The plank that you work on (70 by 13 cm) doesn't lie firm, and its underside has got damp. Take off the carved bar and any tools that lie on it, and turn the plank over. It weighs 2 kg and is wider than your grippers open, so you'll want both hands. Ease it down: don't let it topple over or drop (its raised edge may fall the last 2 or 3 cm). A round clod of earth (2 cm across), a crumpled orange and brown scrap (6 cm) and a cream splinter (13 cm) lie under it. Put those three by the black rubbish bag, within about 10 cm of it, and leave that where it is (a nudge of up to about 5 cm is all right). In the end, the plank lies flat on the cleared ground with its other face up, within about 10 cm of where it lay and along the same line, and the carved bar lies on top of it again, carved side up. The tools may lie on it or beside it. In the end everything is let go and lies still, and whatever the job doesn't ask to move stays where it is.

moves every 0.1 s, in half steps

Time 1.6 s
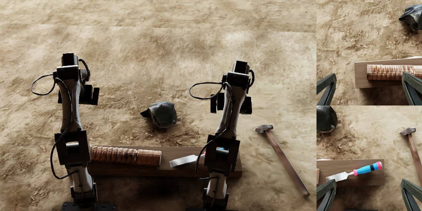C541 R568750523502589545600500495098 L432746533504587549600500491098

R496516499495514507500 L511514495495512507500
R492532497488526515500 L523530491492526515500
R490542497486540518500 L532542486487538523500
R488546498485546520500 L532542484489544527500
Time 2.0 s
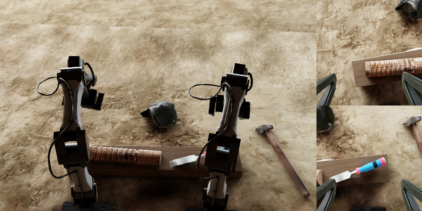C541 R566756522500592538599506484098 L436752531506590542598504479098

R490546499485550520464 L530538486491546527500
R492544501486552518464 L528536485491546527500
R492544501486554516483 L528536485493548525500
R492544501486554516500 L528536487493548523500
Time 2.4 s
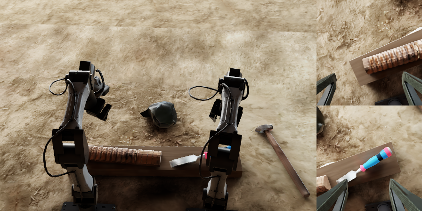C541 R564764520499596529591512461063 L442760528504594533589512455098

R492544501486556514500 L530538488491548523500
R492544503486556512500 L530536488491550521500
R492544503486556512500 L532538490491550521500
R494544503485558510500 L532542490490550519500
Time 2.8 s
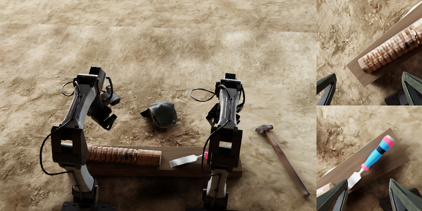C541 R563771519499598520579513441063 L447765526503596527575516436098

R492544501485558508500 L531546492490552519500
R492546503485558506500 L531548492488552517500
R492546501485558506500 L531546492488552515500
R494546501485558504500 L533546492486552514500
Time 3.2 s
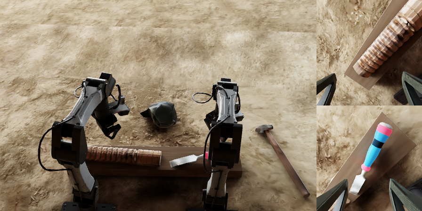C541 R561779519498599510560509421063 L452773523502598519555515418098

R494546501486556502500 L535546490486552512500
R492546501486556500500 L535548490487554510500
R492544501486556500500 L534548490487554510500
R492542501486554498500 L534546490487554508500
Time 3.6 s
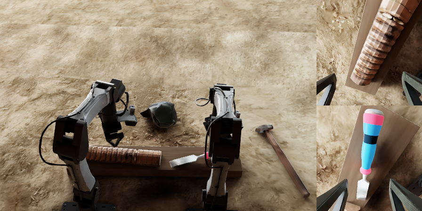C541 R559787517498600501538502407063 L458780521500599511530510405098

R498528504490540497500 L525532493491538505500
R499514504497526496500 L523528495492534503500
R503504504501514496500 L523526495492532503500
R503502504501508496500 L525530493490534503500
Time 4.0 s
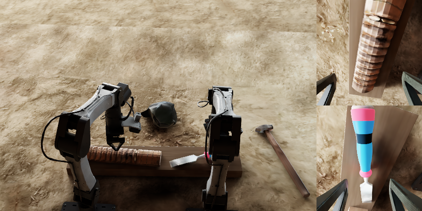C541 R558790517498600497523497403063 L461785520498600506512506401098

R503500506502506496500 L519524494492526501500
R503500506 L517520496494524499500
R501500504 L519518496494520497500
L519520494494520497500
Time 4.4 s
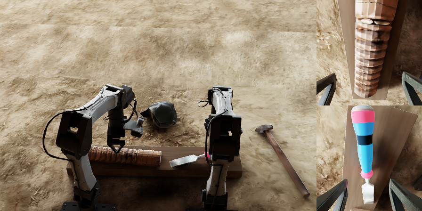C541 R558790518499600497521498402063 L463788519497600502499502400098

L521520493492520497500
L521520493492520497500
L521518495492518497500
L517514494495512495500
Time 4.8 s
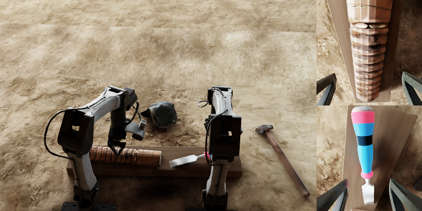C541 R558790518499600497520498402063 L464791519496600500492500400098

L513508496497508496500
L513506496497506496500
L512504498497504496500
L512504498497504496500
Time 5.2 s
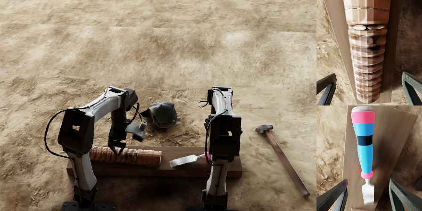C541 R558790518499600497520498402063 L465791519496600500490499401098

L508504497
L506502499
L504502499
hold
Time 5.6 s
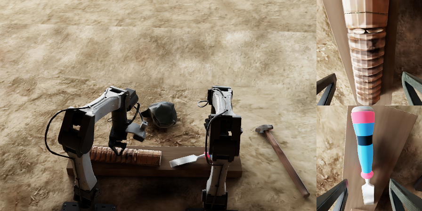C541 R558790518499600497520498402063 L466791518498600499489498401098

hold
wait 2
R500518502500498500500 L500524502
R500536502500496500500 L502548502
R498530498 L500540498
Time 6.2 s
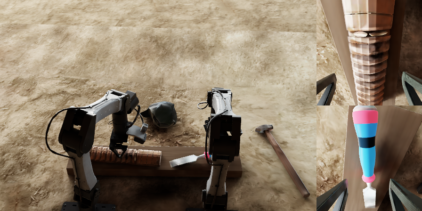C541 R558793518499600498520499402063 L466796519498600499488499401098

R499534496496496499500 L499538496
R500536502 L502536502
R500542500496494499500 L502540498
R500528498496494501500 L501524496
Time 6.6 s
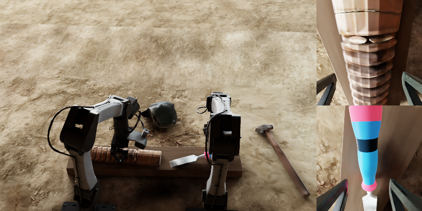C541 R558798519499600499521499402063 L467802519498600499488499401098

R501526496496496501500 L498516498
R500524500 L500512502
R500526498 L500514500
R500524498 L498514500
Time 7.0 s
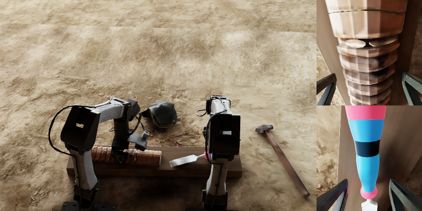C541 R558802519499600499522499402063 L467805519498600499488498401098

R500518498 L498510498
R500518500 L498506500
R500520500
R500522498
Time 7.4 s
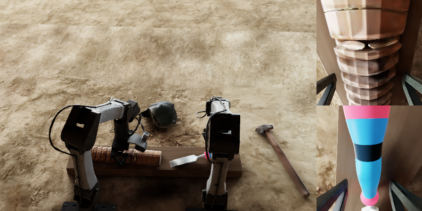C541 R558805519499600499522499402063 L467806519498600498488498401098

R500516498
R500510498
R500506498
R500506498
R500504500
R500504500
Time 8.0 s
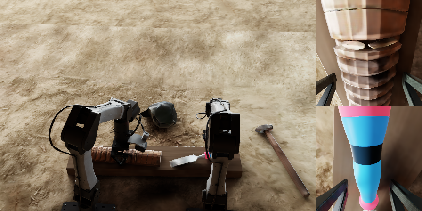C541 R558806518499600498522498402063 L467806519498600498488498401098

hold
hold
hold
hold
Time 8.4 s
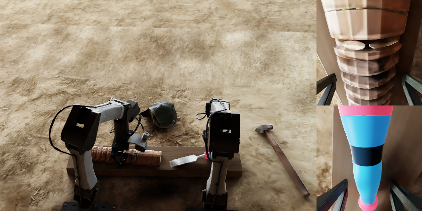C541 R558806518499600497523497403063 L467806519498600498488498401098

hold
R500498502500500500486 L500502500502500500487
R500498502500500500486 L500504500502500500487
R500498502500500500460 L498502498500500500460
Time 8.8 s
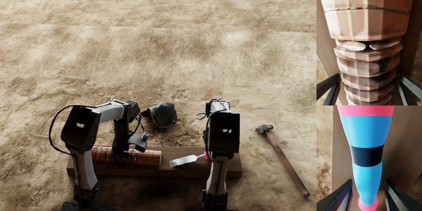C541 R558806518499600497523497403041 L467807519498600498489498401079

R500498502502500500460 L500500500500500500460
R500498502502500500469 L500498502502500500460
R500498500500500500474 L500498502502500500460
R500498500500500500474 L500498502502500500460
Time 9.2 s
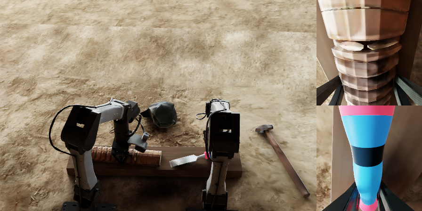C541 R558806518499600497523497403027 L467807519498600498489498401072

R500498502502500500474
R500478502 L500480502
R500458500 L500462502
R499438504 L501444504
R500424518510500499490 L505428511
R501438522512500500490 L509436521511502495490
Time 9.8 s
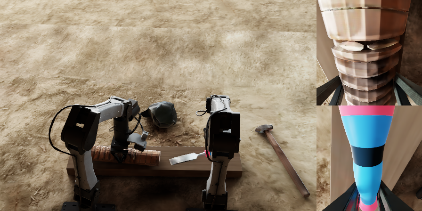C541 R558801517499600492523493403027 L466803517496600494489494401072

R501458520512500500490 L509450521513502494490
R500470514512500500490 L506464515511502495490
R501474510510500499490 L505466511509502495490
R501474510510500499490 L505466511509500495490
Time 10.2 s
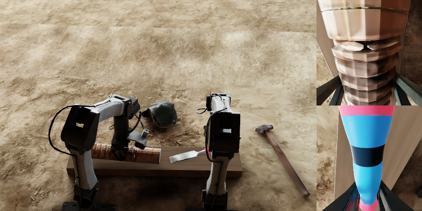C541 R558799518499600493523494403027 L466801518496600495489495401072

R501474510510500499490 L506466513511500495490
R501476510510500499490 L506472513511502495490
R499484508506500499490 L503484508506500499490
R499494504 L500494502
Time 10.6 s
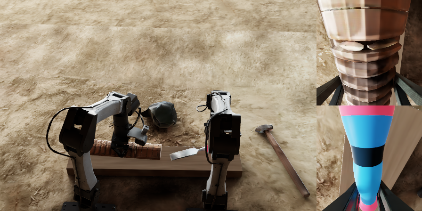C541 R558796519499600498523498403027 L467798519499600499489499401072

hold
hold
hold
R520500499500492500490 L478500499500494500490
R538502499500482500490 L454500498500486500490
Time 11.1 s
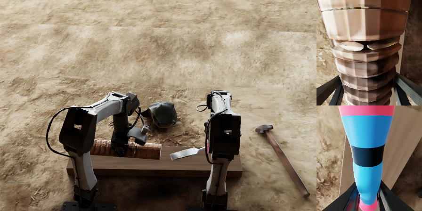C541 R559796519499600498525498403027 L466797520499600500490500400072

R553502497500468500490 L430502493500472500490
R557502497500454500490 L417508485496460501490
R559502497500446500490 L414516477494454503490
R559504499500440500490 L414518477492450503490
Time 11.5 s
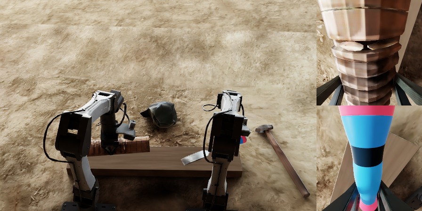C541 R569795518500600499541499409027 L454795520499600502511502401072

R559506499500438500490 L416518477492448501490
R557510497498436500490 L416516477494448501490
R557512497496436501490 L418518476494448501490
R557514499498436502490 L421518474492448499490
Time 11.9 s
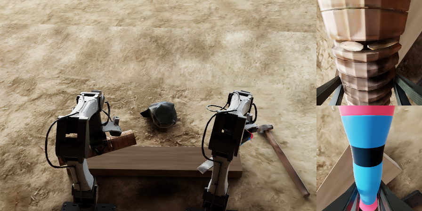C541 R579795518500600500564500423027 L440795520499600502539502408072

R557514499498436502490 L421518474492448499490
R557514499498436502490 L421518474492448499490
R558512501498436500490 L425518474492448499490
R558514501498436502490 L425518474492448497490
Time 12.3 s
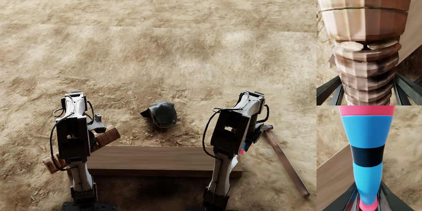C541 R589795517501600500583500444027 L426795518498600502563502423072

R559514499498438502490 L426518477492448497490
R559514499498438502490 L426518481492448497490
R557514499500438502490 L427518485492448497490
R555516499500436502490 L425514490494446497490
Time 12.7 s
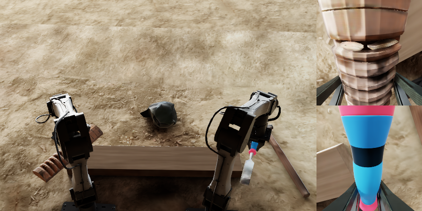C541 R599795517501600501595499468027 L414796515499600499583500444072

R553524499500436502490 L420510494498446498490
R550534500500438502490 L420510494498446498490
R538552503499442504490 L420510494496446498490
R526566503499448504490 L422510498498446498490
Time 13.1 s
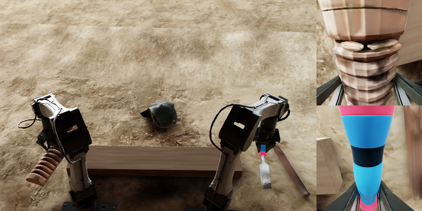C541 R607798517502600503600498495027 L401796514500600499595500469072

R510580501498464504490 L422516496498446498490
R495594491495478507490 L424522494498448498490
R482596480488488513490 L444550497498464498490
R482586480488494513490 L464570499498478498490
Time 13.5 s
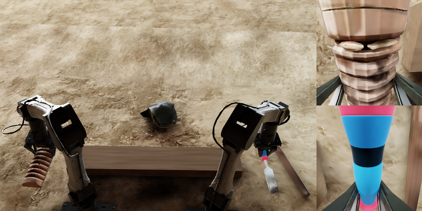C541 R609807519504600504600496507027 L389799515498600500600502492072

R484564482491496511490 L486564496497490496490
R484550482493498509490 L506572483491494491490
R484544482493498509490 L508572481493496491490
R484544482493500509490 L508572483493496493490
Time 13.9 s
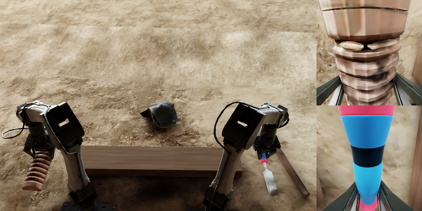C541 R609810519503600504600496508027 L387806516497600501600503493072

R484542482493500509490 L511564479491496491490
R484540482493500509490 L512556481493496491490
R484538482493500509490 L510552481493496493490
R484538482493500509490 L510550481493496493490
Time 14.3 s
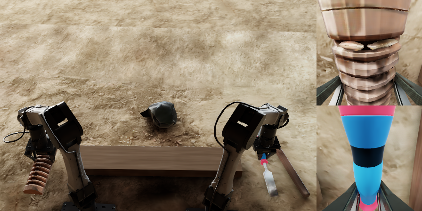C541 R609810519504600504600496508027 L387810516498600501600502493072

R484538482493500509490 L512550481493496493490
R484536482493500509490 L512546481493496493490
R488530484493500509490 L512546481493496491490
R493516491497500506490 L512546481493496491490
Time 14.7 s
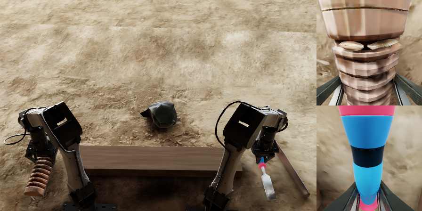C541 R608815517500600501600500508027 L387813516498600501600502494072

R498506498 L512542481493496493490
L513536479493496493490
L512530481493496493490
L510530481493496493490
L510530481493496493490
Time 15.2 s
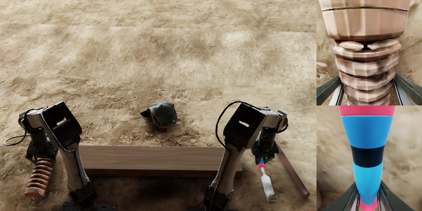C541 R607815517499600501600501508027 L387815516498600501600502494072

L510530481493496493490
L510524483495498493490
L505512491
L501504496
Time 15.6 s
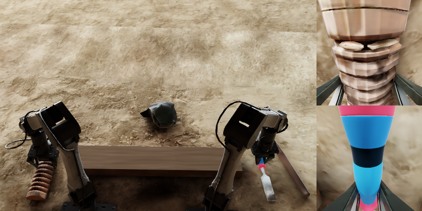C541 R607815517499600501600501508027 L388817514501600498600499495072

L500504498
L500504498
L500504498
L500504498
L500504498
L500504498
L500504498
L500504498
L500504498
R500500500500500500522 L500500498498500500524
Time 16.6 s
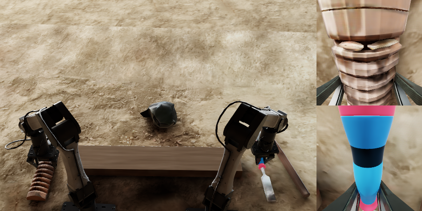C541 R607815517499600501600501508029 L388818514501600499600499495073

R500500500500500500522 L500498500498500500524
R500500500500500500518 L500498502498500500520
hold
R500472500 L502496502
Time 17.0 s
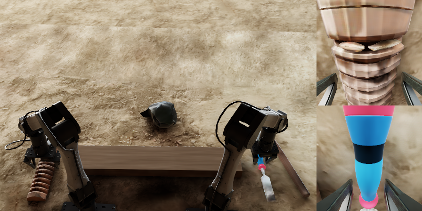C541 R607815517499600501600501508048 L388818514501600498600498496095

R500444500 L500496502
R501416504504492497500 L502472502
R506396515513484492500 L502448502
R486398514517468490500 L495422507
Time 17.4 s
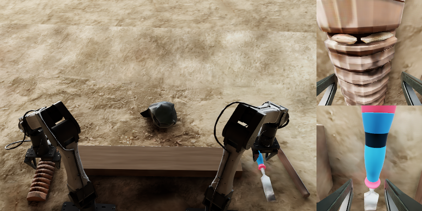C541 R606806515497600499599503512048 L390815512505600495600495496095

R466406514521458491500 L488402517507500507500
R440432509521450491500 L488400517511500509500
R418454508521444493500 L488408517511500509500
R402476498517442494524 L493436511507502509500
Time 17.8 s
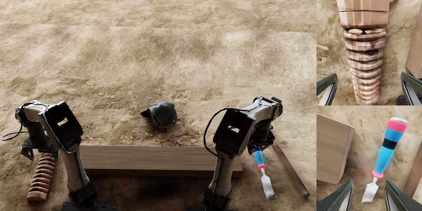C541 R597796516501600508594496535054 L389804513504600496600496496095

R404488498515444494524 L493458511507500509500
R404490496515444494512 L495472507505500507500
R404490496515446494500 L497474508505500505500
R404490494515446492500 L497474508505502505500
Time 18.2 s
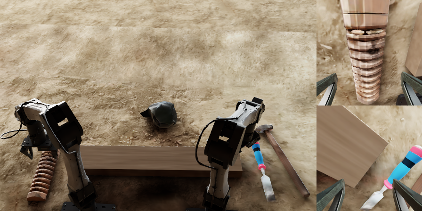C541 R582795516502599516579489560072 L389802513503600496600496496095

R406492494515448490500 L497474508505500505500
R406494492513448490500 L497478508505500505500
R408494492511450489500 L497486506
R410494491512452487500 L500494502
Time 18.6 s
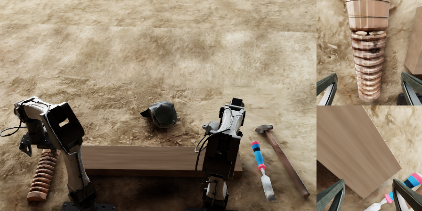C541 R566794515501597524558480579072 L388799514501600499600499496095

R415496489512452483500
R417496487512454481500
R421498486513456479500
R423498486513458479500
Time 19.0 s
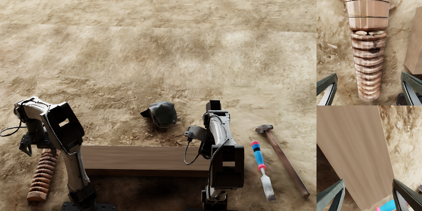C541 R552793515499595531534471589072 L388799514501600498600499496095

R427498487513460477500
R429498489513462475500
R431498489513464475500
R442504483525482481500
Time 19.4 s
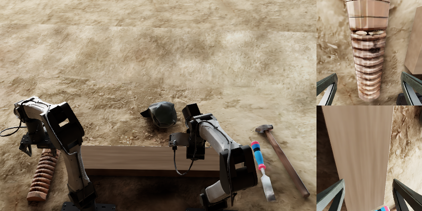C541 R535792513499592539501461592072 L388799514501600498600499496095

R455508476536498488500
R464512469543510493500
R469508472549516496500
R473508474549520498500
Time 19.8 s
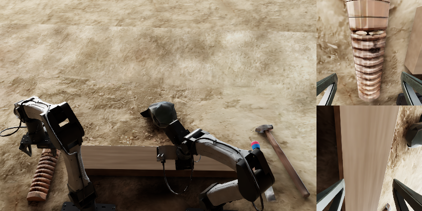C541 R525794508497583555492445583072 L388799514501600498600499496095

R477506477553524499500
R476504483554526501500
R475502487558526503500
R481512494560526506500
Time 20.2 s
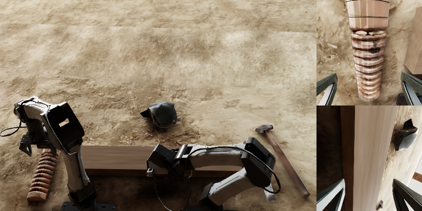C541 R515798501499567575490426566072 L388799514501600498600499496095

R486518496562522508500
R499526504559520510500
R507522509553516511500
R515514512543514508500
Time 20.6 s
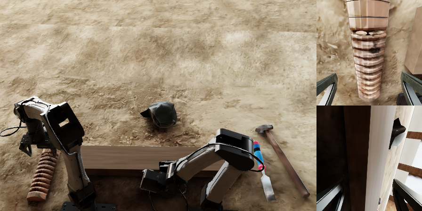C541 R512806500502548588494412548072 L388799514501600498600499496095

R517508510532510504500
R513506508522506505500
R511508505516504504500
R510508503512502502500
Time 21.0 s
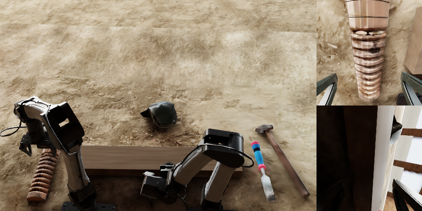C541 R513809501503541591498409541072 L388799514501600498600499496095

R510502503510502499500
R510502503508502497500
R508504503508502499500
R510506503508502497500
